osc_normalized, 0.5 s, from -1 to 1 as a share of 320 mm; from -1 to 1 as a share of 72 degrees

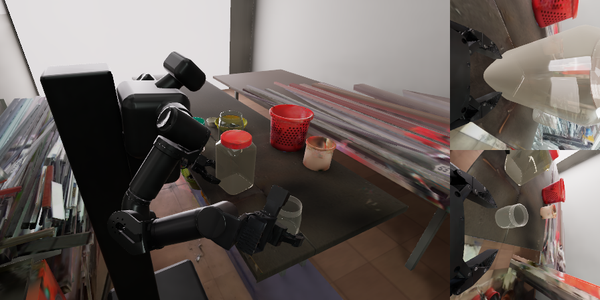R 265 -436 139, 75 31 -58, 38 -92 -1, 103. L 257 37 30, 70 -50 -50, -59 -81 -1, 91. Camera -174 -873 762, 38 78 -50, 90 -43 1

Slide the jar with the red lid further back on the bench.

[0.000, 0.000, 0.000, 0.000, 0.000, 0.000, -1.00, 0.066, -0.026, -0.001, -0.004, -0.004, -0.021, -0.75]
